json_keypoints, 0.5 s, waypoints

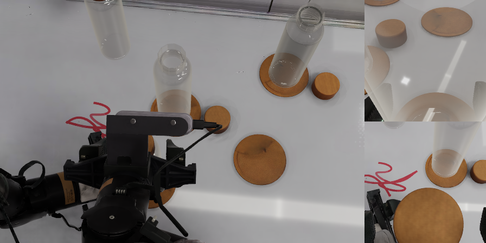R 258 45 229, 67 5 -74, 6 -100 -1, 82. L 267 41 78, 40 -83 -40, -90 -43 -1, 62. Camera 68 -36 855, 35 3 -94, 9 -100 0
{"right": {"points": [178.2, 39.4, 318.1, 255.2, 96.1, 229.5, 261.5, -5.5, 228.4]}, "left": {"points": [219.0, 139.9, 125.6, 229.8, 23.2, 77.1, 303.8, 58.5, 78.0]}}

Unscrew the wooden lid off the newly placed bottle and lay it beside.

{"right": {"points": [181.1, 40.4, 316.9, 259.4, 73.4, 227.7, 262.7, 18.1, 227.3]}, "left": {"points": [219.0, 139.9, 125.7, 237.3, 26.8, 77.2, 296.3, 54.9, 78.0]}}
